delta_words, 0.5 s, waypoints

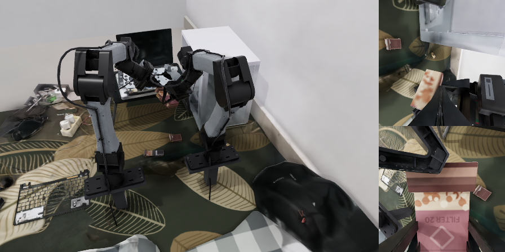R -75 648 867, -58 81 7, 63 38 68, 52. L -116 605 915, 71 67 21, 63 -74 23, 0. Camera 942, 1 67 74, 100 -1 0

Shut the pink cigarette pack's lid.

R up 1 away 1 tipaway 0 close 2 L left 9 down 24 near 7 tipleft 1
